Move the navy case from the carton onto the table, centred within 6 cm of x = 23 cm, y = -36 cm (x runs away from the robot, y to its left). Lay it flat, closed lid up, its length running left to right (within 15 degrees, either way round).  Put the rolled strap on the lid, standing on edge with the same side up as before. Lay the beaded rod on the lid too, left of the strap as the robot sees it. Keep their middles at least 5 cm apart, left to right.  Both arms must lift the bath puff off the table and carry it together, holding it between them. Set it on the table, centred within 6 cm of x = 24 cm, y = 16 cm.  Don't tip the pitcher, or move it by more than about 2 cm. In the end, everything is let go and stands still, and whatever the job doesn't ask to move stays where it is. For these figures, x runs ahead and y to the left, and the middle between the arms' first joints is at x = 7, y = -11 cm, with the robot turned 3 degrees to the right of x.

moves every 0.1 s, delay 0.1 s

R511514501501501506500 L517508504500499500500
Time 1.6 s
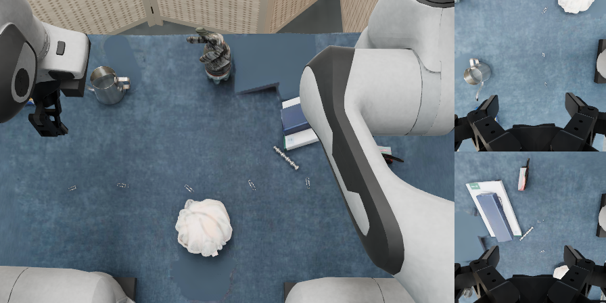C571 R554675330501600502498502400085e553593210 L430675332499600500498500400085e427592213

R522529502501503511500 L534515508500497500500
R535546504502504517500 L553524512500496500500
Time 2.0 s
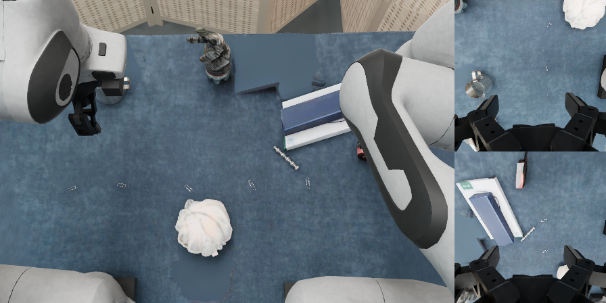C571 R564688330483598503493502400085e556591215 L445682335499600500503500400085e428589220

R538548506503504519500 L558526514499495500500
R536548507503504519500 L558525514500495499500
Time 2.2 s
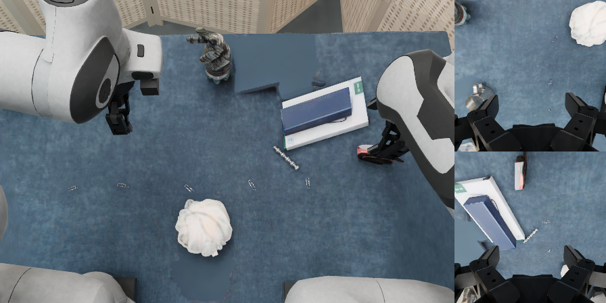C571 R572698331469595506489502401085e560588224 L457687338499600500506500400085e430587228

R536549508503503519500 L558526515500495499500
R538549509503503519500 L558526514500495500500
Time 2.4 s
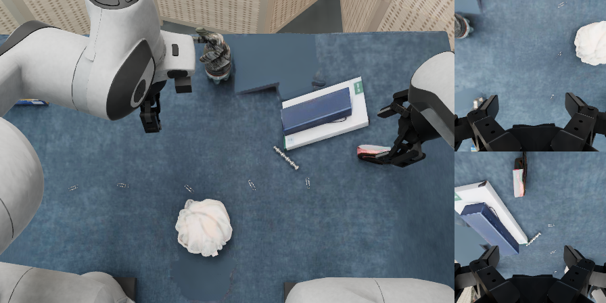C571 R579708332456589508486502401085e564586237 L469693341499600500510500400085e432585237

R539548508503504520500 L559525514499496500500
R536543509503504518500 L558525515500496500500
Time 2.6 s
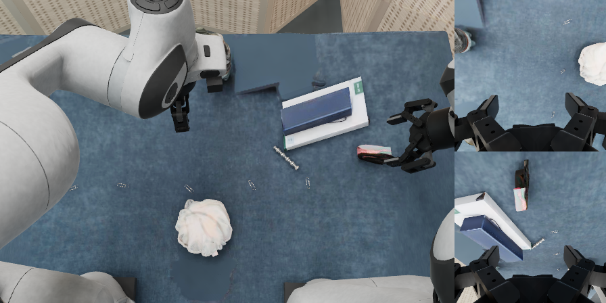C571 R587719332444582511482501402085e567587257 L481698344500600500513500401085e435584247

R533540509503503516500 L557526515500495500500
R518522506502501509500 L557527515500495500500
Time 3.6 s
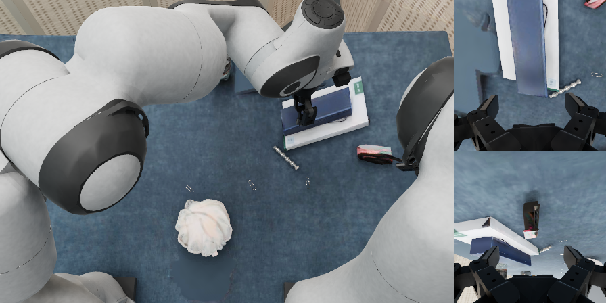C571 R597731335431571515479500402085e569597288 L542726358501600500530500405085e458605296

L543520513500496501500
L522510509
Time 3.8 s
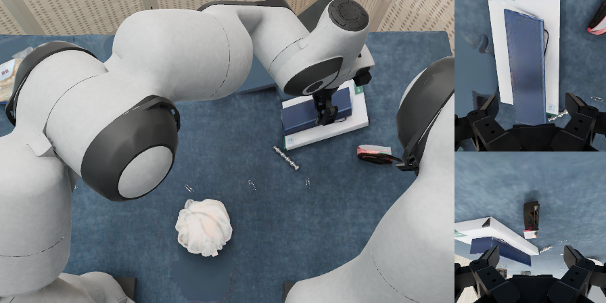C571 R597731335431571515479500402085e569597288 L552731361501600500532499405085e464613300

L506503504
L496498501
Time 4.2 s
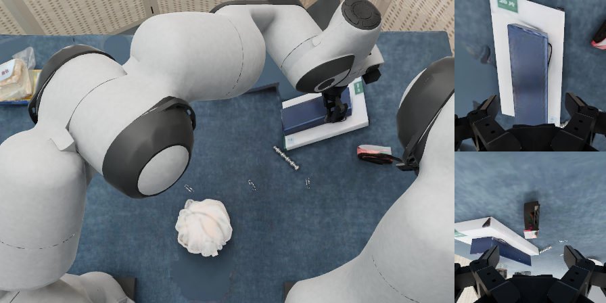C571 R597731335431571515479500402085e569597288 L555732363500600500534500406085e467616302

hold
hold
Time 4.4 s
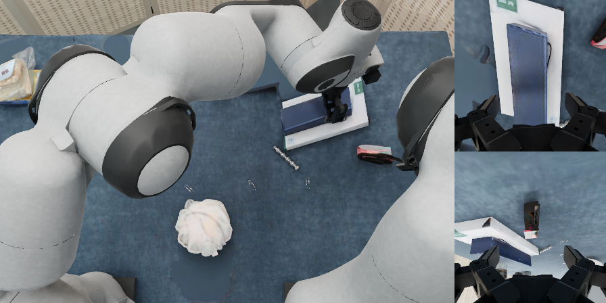C571 R597731335431571515479500402085e569597288 L555732362500600500534500406085e467616302

hold
R495514501500498500471 L501513501
R490528503500495500471 L502526503
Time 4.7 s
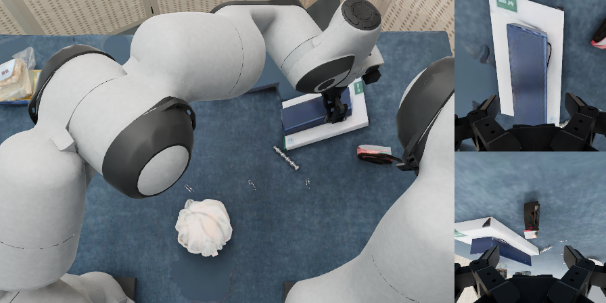C571 R597731335431571515479500402083e569598288 L555732362500600500534500406085e468617302

R486537503499496500475 L503531503
R488532504500499500484 L503526503
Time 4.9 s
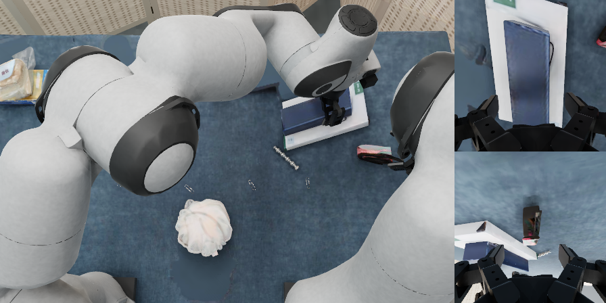C571 R594738335431571512483499401068e569601293 L555739362500600499533499406085e469619304

R493518503501500500493 L501515501
R495513500 L500512501
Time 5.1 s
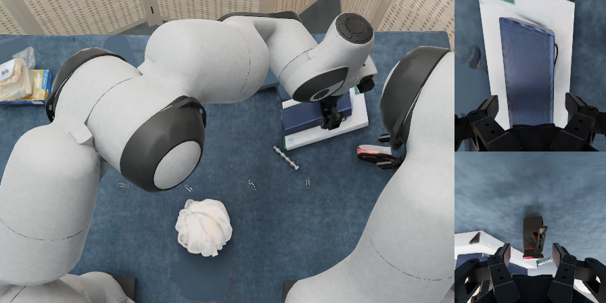C571 R591744336431571511483499401056e569604297 L556743363500600499533499406085e470622305

R498507500 L500508501
R499504500 L501503501
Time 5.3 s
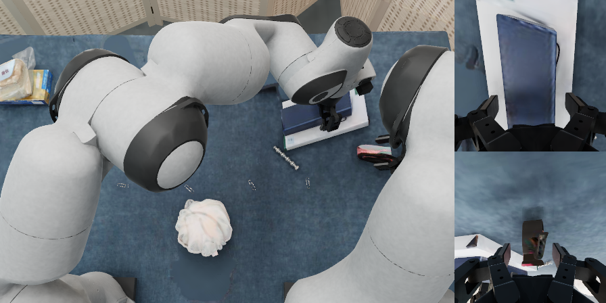C571 R590746336431571511483499401056e569605298 L556746363500600499533499406085e471623305

L501499501
hold
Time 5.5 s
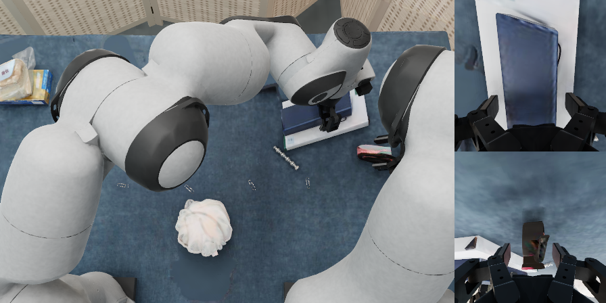C571 R590746336431571511483499401056e569605299 L556746363500600500533500406085e471623305

hold
hold
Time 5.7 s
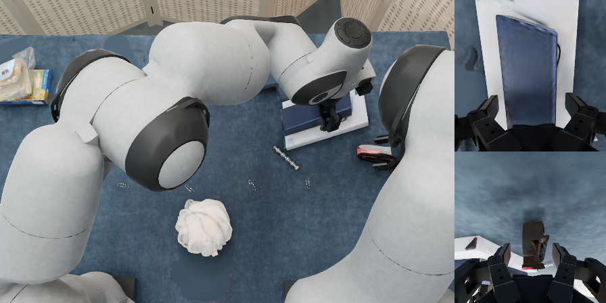C571 R590746336431571511483500401056e569605299 L556746363500600500534500406085e471623305

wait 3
R500500500500500500460 L500499501500499500460
R500500500500500500460 L500499501500499500460
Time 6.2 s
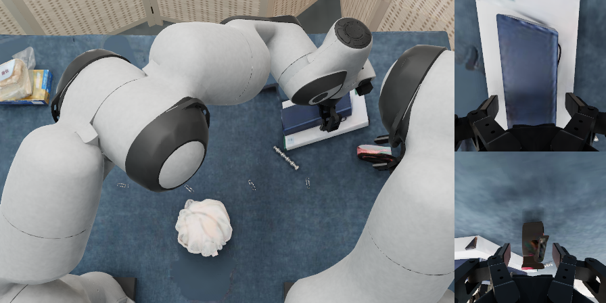C571 R590746336431571511483500401054e569605298 L556746363500600500534500406083e471623305

R500500500500500500460 L500500500500500500460
R501500500500500500460 L500500499500500500460
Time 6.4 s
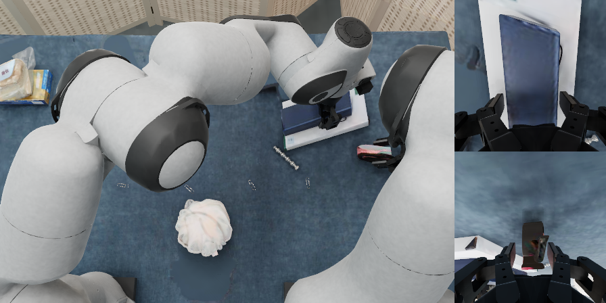C571 R590746336431571511483500401039e569605298 L556746363500600500534500406066e471623305

R500500500500500500466 L500500499500500500460
R500500500500500500475 L500501499500500500460
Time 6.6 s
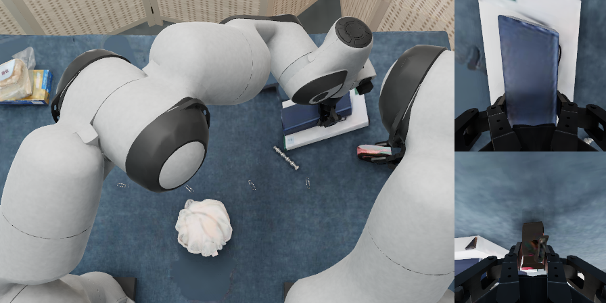C571 R590746336431571511483500401021e569605298 L556746363500600500534500406053e471623305

R500489500500500500483 L500491499500500500460
R500477500500500500484 L500482499500500500460
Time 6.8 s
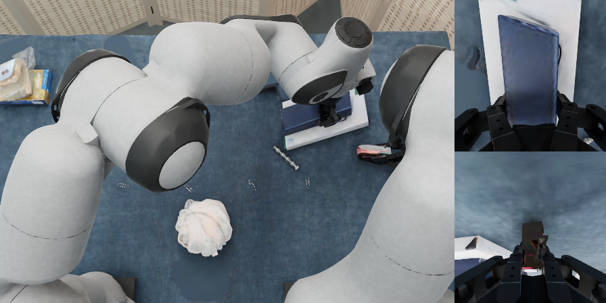C571 R590746336431571512483500401016e569605298 L556745363500600500534500406053e471623305

R500469499500500500484 L500474499
R499470499500500500484 L499474498
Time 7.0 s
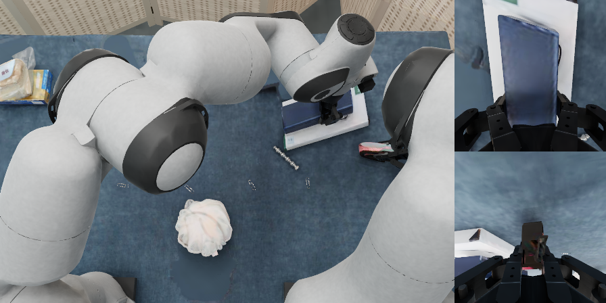C571 R590741337431571512483500401016e568602294 L556741363499600501534501406053e470621304

R499485498 L499487498
R499496499 L499497499
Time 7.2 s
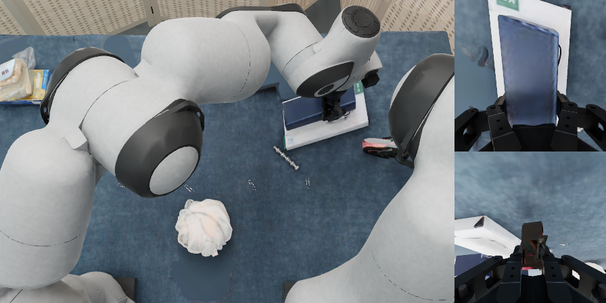C571 R590735337430571513483501401016e568599290 L556736363499600501535501406053e470619303

R500502498
hold
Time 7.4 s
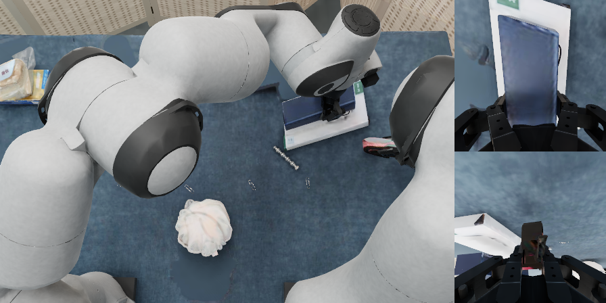C571 R590735336430571512483500401016e568598289 L556736363499600500535501406053e469618303

hold
hold
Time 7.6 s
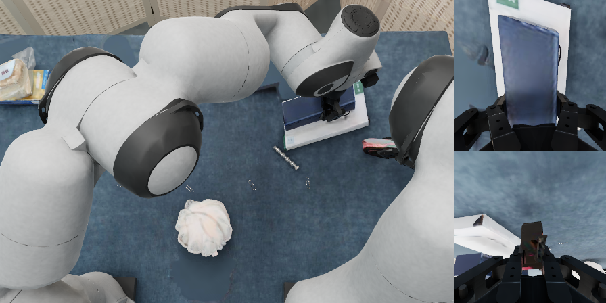C571 R590735336430571512483500401016e568598289 L556737363499600500535501406053e469619303

hold
hold
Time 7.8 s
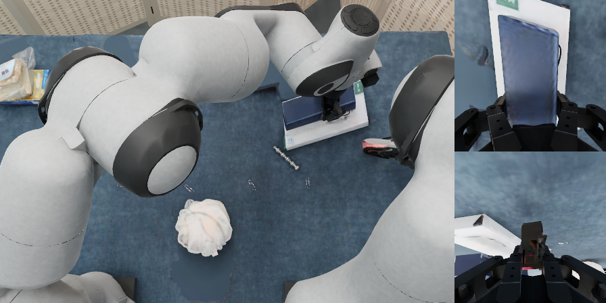C571 R590735336430571512483500401016e568598289 L556736363499600500534500406053e469619303

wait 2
R503497494499499500490 L499501480500503500490
R507495488499498500490 L497502460500505500490
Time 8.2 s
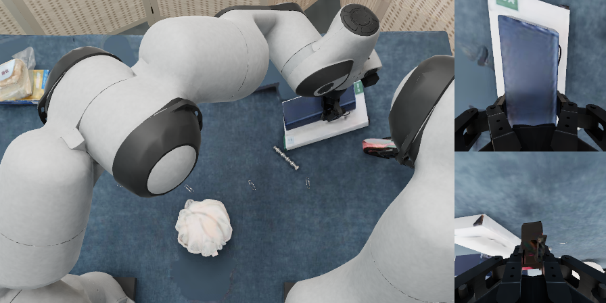C571 R590735336431571511484500401016e568598289 L556736362500600500534500406053e469618302

R511492480500497501490 L495503439500507500490
R513491476501496501490 L494503435501508500490
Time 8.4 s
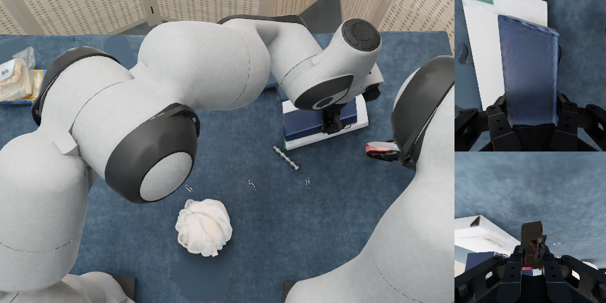C571 R592734333430571510486499401016e569598288 L556737352500600499529499404053e468614299

R514491473500495500490 L494504435501508500490
R514490473500495500490 L494505435501507500490
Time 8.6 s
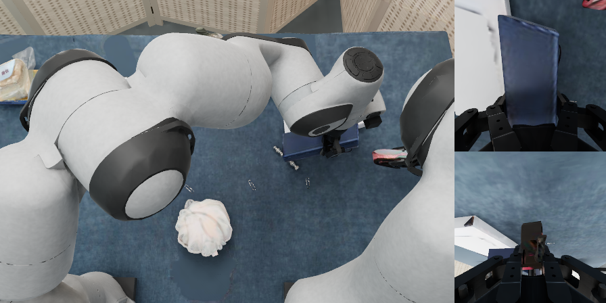C571 R596732328430571508489500401016e570597286 L555738338500600499523499403053e468609294

R514490473500494501490 L494504435500507500490
R515490471500495501490 L494503435501508500490
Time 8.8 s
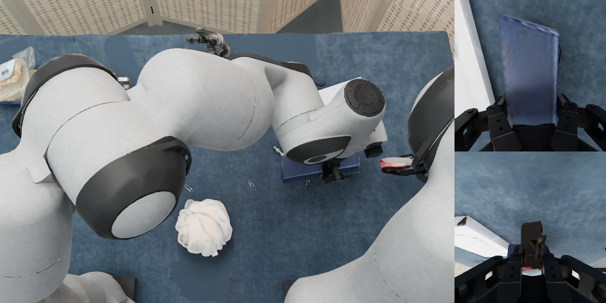C571 R599730322430571505493500400016e571596284 L555739324499600499517499401053e468606290

R515490474500495500490 L494503436501508500490
R513490477500495500490 L494504436501508500490
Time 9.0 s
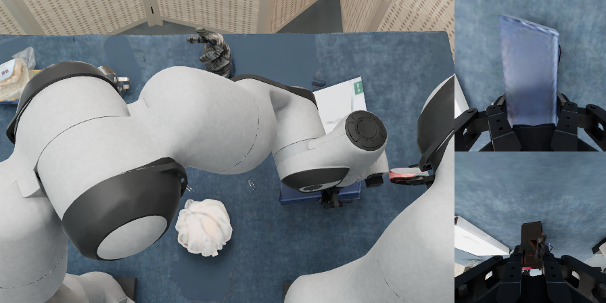C571 R602728316430571502497500400016e572595282 L554739310499600499510499401053e468603285

R511492480500496500490 L495515450500506500490
R510495483500497501490 L496526464501504499490
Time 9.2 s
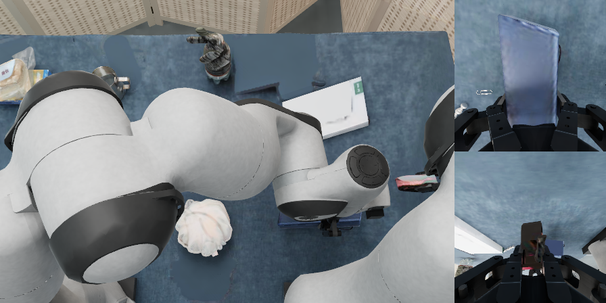C571 R605726312430571500500500400016e573594280 L553741296499600499505499400053e468601281

R504497492 L499527486
R501499498 L500521497
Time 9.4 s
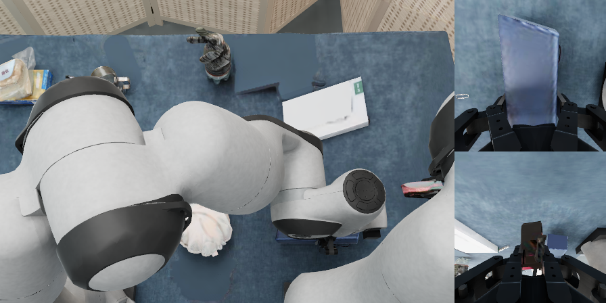C571 R607725309429571499501500400016e574594279 L553746290500600499502499400053e471602280

L502510504
L501507503
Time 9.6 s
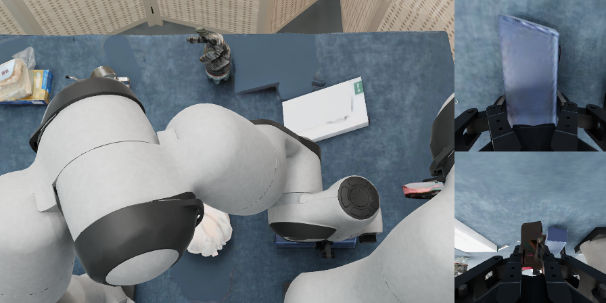C571 R607725309429571499502500400016e574594279 L552750290500600500502500400053e473604281

L501505499
L501502500
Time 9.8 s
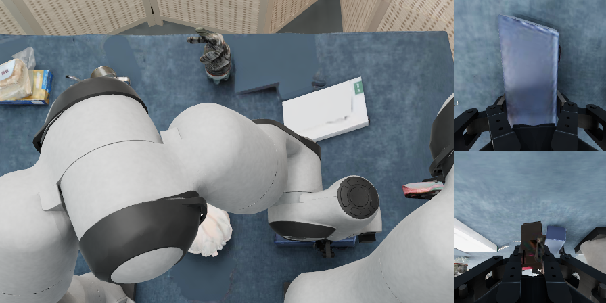C571 R607725309429571499502500400016e574594279 L553751290500600500502500400053e473605281

hold
hold
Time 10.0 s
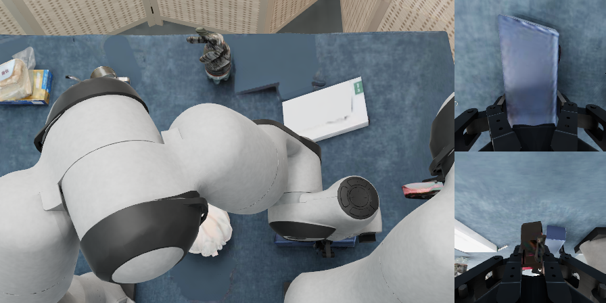C571 R607725309429571498502500400016e574594279 L553751290500600500502500400053e474605281

hold
hold
hold
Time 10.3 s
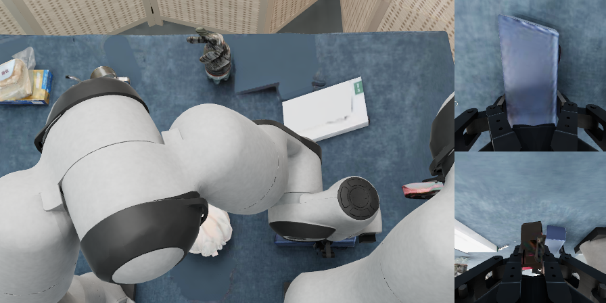C571 R607725309429571498502500400016e574594279 L553751290500600500502500400053e474605281

hold
L500501500500500500519
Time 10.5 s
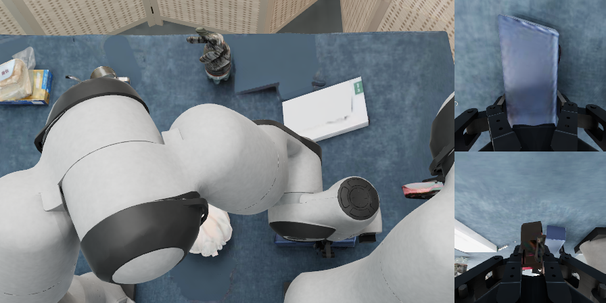C571 R607725309429571498502500400016e574594279 L553751290500600500502500400053e474605281

R500499500 L500501500500500500519
R485500494 L500501500500500500519
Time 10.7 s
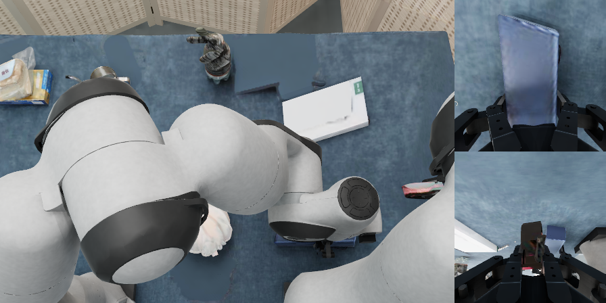C571 R607725309429570498502500400016e574594279 L553751290500600500502500400057e474605281

R471501488 L500501500500500500512
R453502480 L500482500
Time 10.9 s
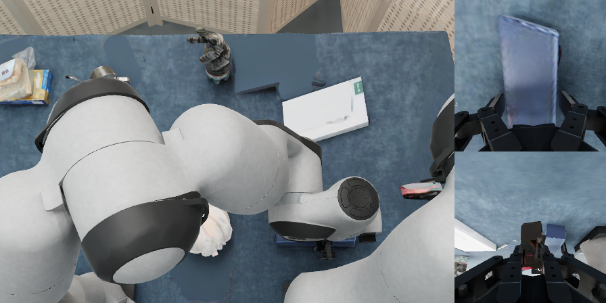C571 R604725308428570498502500400016e573593277 L553751290500600500502500400071e474605281

R448502478 L500464500
R447502476 L492461520500511501500
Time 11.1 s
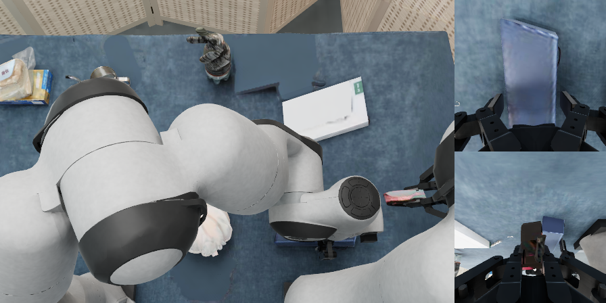C571 R594726303428570498502500400016e571590268 L554747290501600500502500400072e472603280

R448503477 L484473539499521501500
R449504478 L480496555498526501500
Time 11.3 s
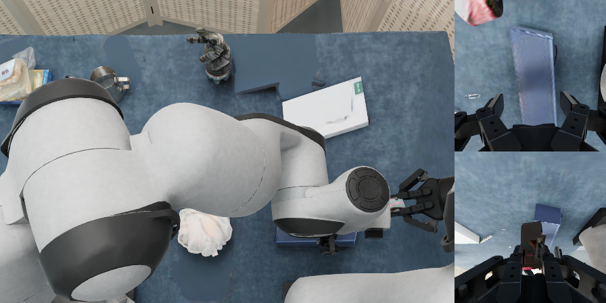C571 R583726298428570498502500400016e570587255 L552739295500600502491502400072e467599279

R449506479 L481504557498529500500
R466517485 L484506554499530500500
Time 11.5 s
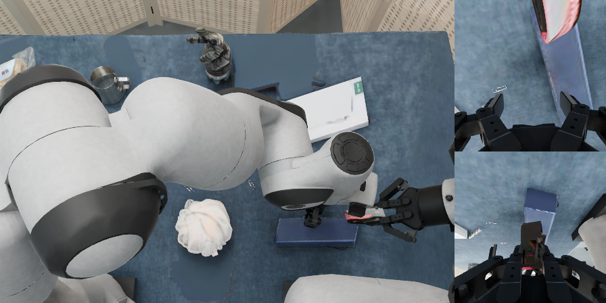C571 R572727294428570498502500400016e569586244 L547739308500600501470501404072e463599283

R482527491 L484505555499530500500
R497521498 L484504551499527501500
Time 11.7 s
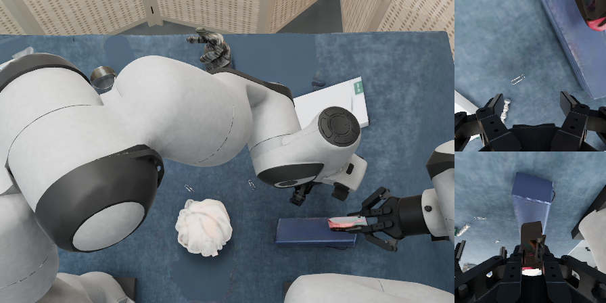C571 R566731290429570499501500400016e568586241 L544740319500600500450500414072e461601289

R499507501 L488503543499523500500
R500496504 L495501520499512500500
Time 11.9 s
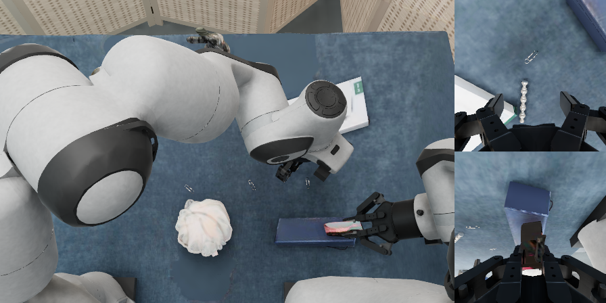C571 R565735290429571497502499400016e569586249 L540741330500600500434500425072e458603293

R499497500 L499500504
R498501497 L501499494
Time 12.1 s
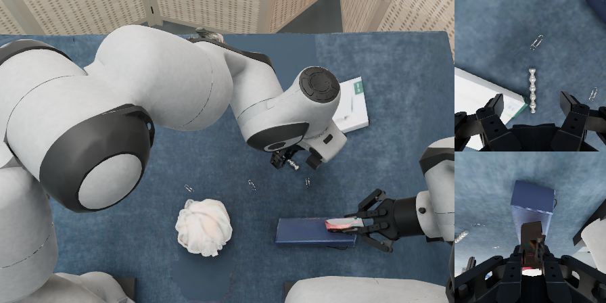C571 R565734291429570499501500400016e569586248 L539741334500600500430500429072e457604296

R499501499 L500498497
L497499501
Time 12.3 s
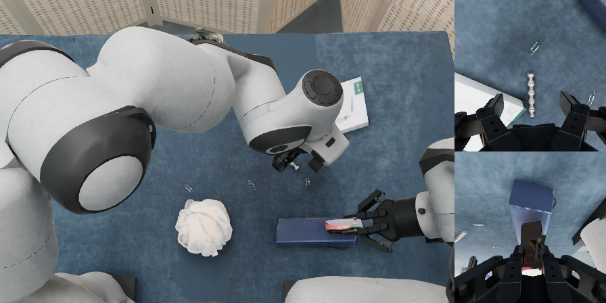C571 R565734291429570499502500400016e569586248 L540741333500600500429500429072e458604295

L498499500
hold
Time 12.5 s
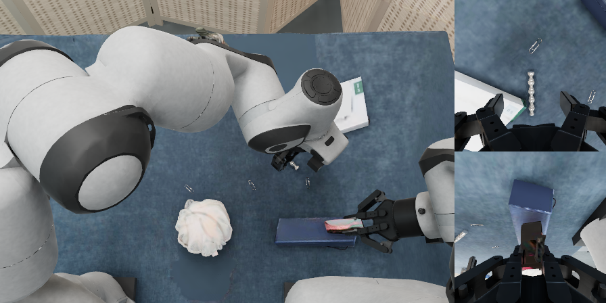C571 R565734290429570499502500400016e569586248 L539741334500600500430500429072e458604296

hold
hold
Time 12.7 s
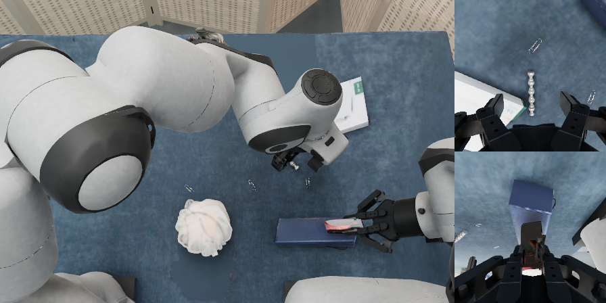C571 R565734291429570499502500400016e569586248 L539741334500600500430500429072e458604296

hold
hold
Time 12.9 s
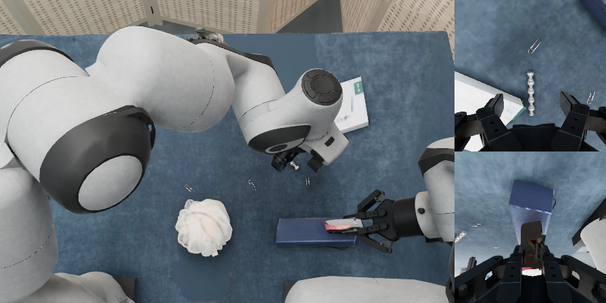C571 R565734291429570499502500400016e569586248 L539741333500600500429500429072e458604295

hold
hold
